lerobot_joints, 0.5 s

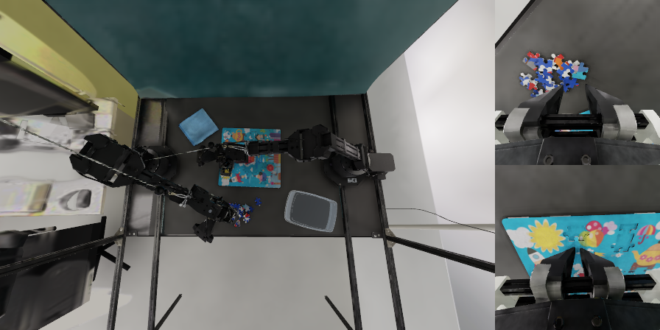R joints -1 49 -34 0 76 1, 11 92 22, 0 -2 -100, 100 -4 0, 4. L joints -30 18 15 0 55 96, -202 103 46, -2 -3 -100, 59 81 -4, 35. Camera -156 -10 807, 20 2 -98, 0 -100 -2
{"right_j1.pos": -0.6, "right_j2.pos": 49.4, "right_j3.pos": -33.9, "right_j4.pos": -0.2, "right_j5.pos": 75.9, "right_j6.pos": 1.1, "right_grip.pos": 6, "left_j1.pos": -30.0, "left_j2.pos": 18.4, "left_j3.pos": 15.1, "left_j4.pos": 0.3, "left_j5.pos": 55.1, "left_j6.pos": 96.4, "left_grip.pos": 56}

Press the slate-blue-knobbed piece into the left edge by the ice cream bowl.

{"right_j1.pos": -0.6, "right_j2.pos": 49.4, "right_j3.pos": -33.9, "right_j4.pos": -0.2, "right_j5.pos": 75.9, "right_j6.pos": 1.1, "right_grip.pos": 4, "left_j1.pos": -30.3, "left_j2.pos": 20.4, "left_j3.pos": 16.2, "left_j4.pos": -0.1, "left_j5.pos": 54.3, "left_j6.pos": 96.6, "left_grip.pos": 56}
